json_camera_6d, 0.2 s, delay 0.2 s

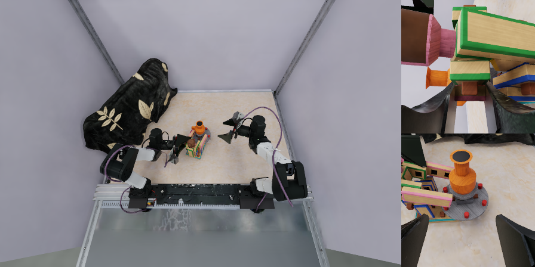R 121 -23 897, -92 -25 29, 37 -81 46, 86. L -69 43 940, 100 3 8, -8 69 72, 31. Camera 979, -2 -48 -88
{"right": {"position": [0.121, -0.023, 0.897], "rotation": [-0.124, -0.528, -0.840, 0.366, -0.811, 0.456], "gripper": 0.086}, "left": {"position": [-0.069, 0.043, 0.940], "rotation": [0.032, 0.725, -0.688, -0.076, 0.688, 0.722], "gripper": 0.031}}

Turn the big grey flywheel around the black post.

{"right": {"position": [0.121, -0.026, 0.895], "rotation": [-0.121, -0.521, -0.845, 0.372, -0.813, 0.448], "gripper": 0.087}, "left": {"position": [-0.071, 0.050, 0.947], "rotation": [0.061, 0.586, -0.808, -0.149, 0.805, 0.574], "gripper": 0.000}}
